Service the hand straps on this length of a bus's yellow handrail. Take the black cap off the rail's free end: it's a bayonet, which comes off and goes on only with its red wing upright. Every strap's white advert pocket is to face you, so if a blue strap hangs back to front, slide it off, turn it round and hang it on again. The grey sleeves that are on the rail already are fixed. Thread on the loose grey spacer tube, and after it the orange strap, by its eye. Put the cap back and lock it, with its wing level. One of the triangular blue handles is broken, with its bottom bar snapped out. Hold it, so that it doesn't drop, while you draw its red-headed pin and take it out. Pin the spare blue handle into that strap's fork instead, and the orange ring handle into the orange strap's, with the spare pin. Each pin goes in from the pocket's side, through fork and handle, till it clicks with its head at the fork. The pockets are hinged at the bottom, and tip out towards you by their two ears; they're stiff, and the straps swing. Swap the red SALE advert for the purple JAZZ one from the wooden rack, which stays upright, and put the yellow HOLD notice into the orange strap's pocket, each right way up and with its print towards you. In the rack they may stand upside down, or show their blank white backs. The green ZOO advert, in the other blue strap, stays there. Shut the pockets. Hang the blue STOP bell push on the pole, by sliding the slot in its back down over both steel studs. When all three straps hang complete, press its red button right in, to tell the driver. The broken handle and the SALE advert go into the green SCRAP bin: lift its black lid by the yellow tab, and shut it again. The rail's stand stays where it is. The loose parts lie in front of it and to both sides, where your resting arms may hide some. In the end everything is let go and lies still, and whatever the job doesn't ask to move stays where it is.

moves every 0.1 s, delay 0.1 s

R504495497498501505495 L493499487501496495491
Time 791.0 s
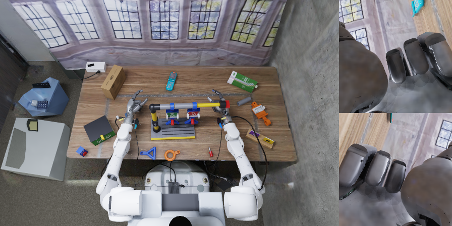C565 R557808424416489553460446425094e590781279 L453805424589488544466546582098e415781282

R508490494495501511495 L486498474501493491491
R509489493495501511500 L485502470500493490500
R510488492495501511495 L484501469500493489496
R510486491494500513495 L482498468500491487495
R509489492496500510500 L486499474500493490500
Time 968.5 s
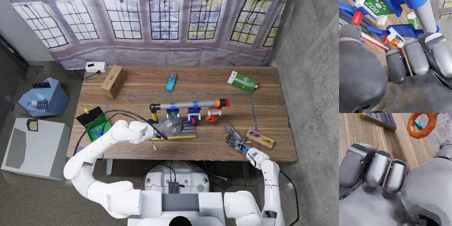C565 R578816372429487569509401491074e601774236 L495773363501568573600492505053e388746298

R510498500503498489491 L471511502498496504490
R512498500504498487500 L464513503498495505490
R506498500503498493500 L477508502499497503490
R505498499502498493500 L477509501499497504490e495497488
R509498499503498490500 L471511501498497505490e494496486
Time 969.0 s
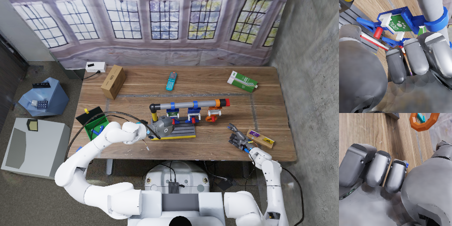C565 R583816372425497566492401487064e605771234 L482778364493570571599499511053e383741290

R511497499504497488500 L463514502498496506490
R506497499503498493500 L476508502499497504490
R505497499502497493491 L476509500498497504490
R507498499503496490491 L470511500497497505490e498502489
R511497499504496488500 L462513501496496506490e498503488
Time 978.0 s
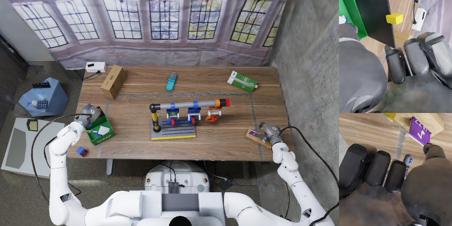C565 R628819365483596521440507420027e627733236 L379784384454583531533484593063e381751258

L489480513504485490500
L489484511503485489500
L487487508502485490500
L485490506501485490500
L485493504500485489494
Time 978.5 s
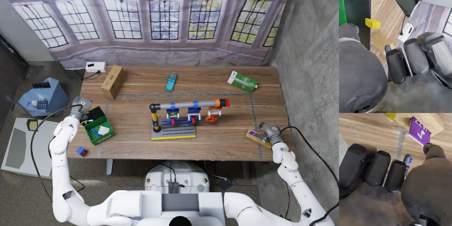C565 R628819365483596521440507420027e627733236 L372776389461589522503477597060e383754261

L485495502499485488494
L486498501499486488500
L486500501499487488500
L488503500498487487500
L488504499498487487500
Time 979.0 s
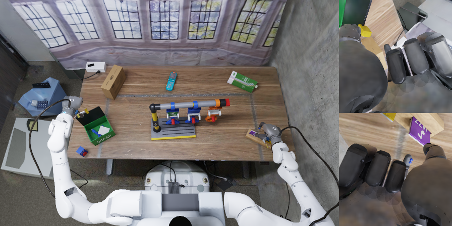C565 R628819365483596521440507420027e627733236 L365775389477597511474483595054e384756265

L490506498497487487495
L492507497497487486495
L494508497497488486500
L495509497497489487500e499497505
L497506499498493492500e497494501
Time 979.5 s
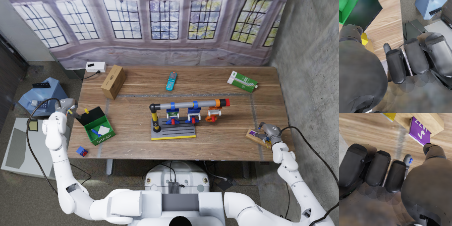C565 R628819365483596521440507420027e627733236 L361778388499600503451497587049e385757269

L496506498497494493500
L498508497497493492500
L497507497497493491500
L500504499499496494500e496493498
L499505499499495494500e495491497
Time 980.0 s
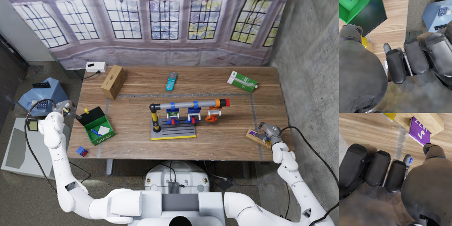C565 R628819365483596521440507420027e627733236 L360781386512599500443507582049e384755270

L497507496497494493500
L498509496496493491500
L499504499498496494500
Le497494498
Le496494496
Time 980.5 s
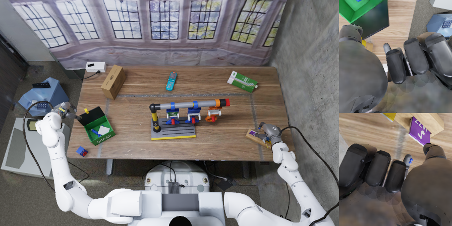C565 R628819365483596521440507420027e627733236 L359783385522598497438516577049e383753271

L499502499
L500503500
hold
hold
hold
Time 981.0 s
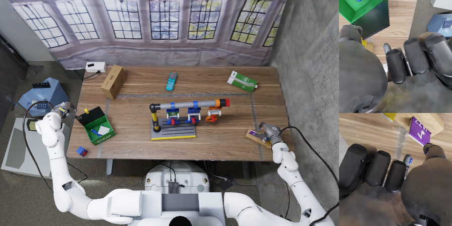C565 R628819365483596521440507420027e627733236 L359783385522598497438516577049e383753269

hold
L503513499
L506525499
L512529490
L515524484
L517515476e503508469
L518509470e503505464
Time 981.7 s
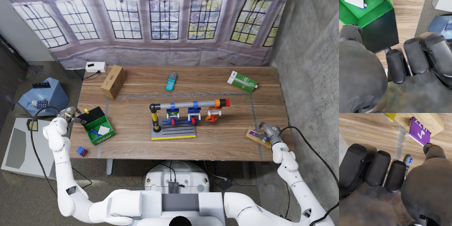C565 R628819365483596521440507420027e627733236 L364793380522598498438516576049e385758263

L515507472
L514511474
L515516472
L513515476
L512520478
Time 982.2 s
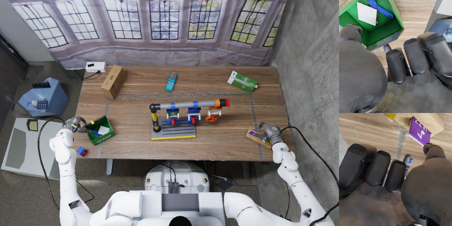C565 R628819365483596521440507420027e627733236 L371799367522597497438517577049e388761249

L512524479
L511524480e509504477
L509525484e507502480
L508528486
L507529488
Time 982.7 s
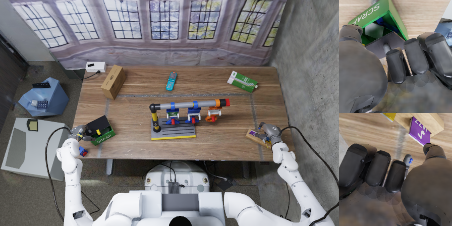C565 R628819365483596521440507420027e627733236 L375810360521598498437515577049e393764240

L505525492
L503520496
L503520496
L501501497
L500482497
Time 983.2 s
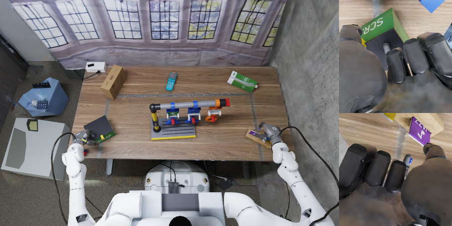C565 R628819365483596521440507420027e627733236 L377818358522598497438516577049e395766237

L495468499
L491460502
L492474502
L496488503
hold
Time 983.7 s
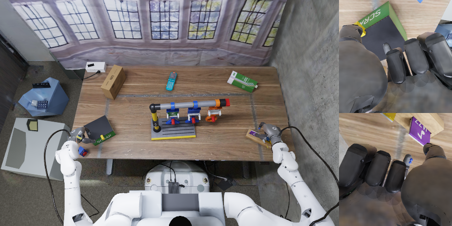C565 R628819365483596521440507420027e627734237 L375807358522598497438516577049e392763237

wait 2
R499507501
R498515503
R498520503
R499521503499499501500
R499520503e498513507
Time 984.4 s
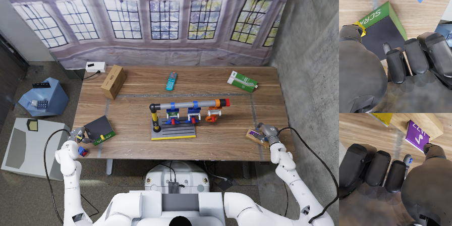C565 R627824366483596521441507420027e627735239 L375807358522598497438516577049e392763238

R500520503e497517505
R499511503500500500473
R500503502500500500473
hold
hold
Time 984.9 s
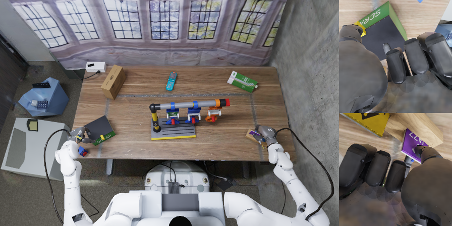C565 R626830367482596520441506419003e626738241 L375807358522598497438516577049e392763238

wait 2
R501492500
R501484500
R500478501
R500478500
R499487500e498503492
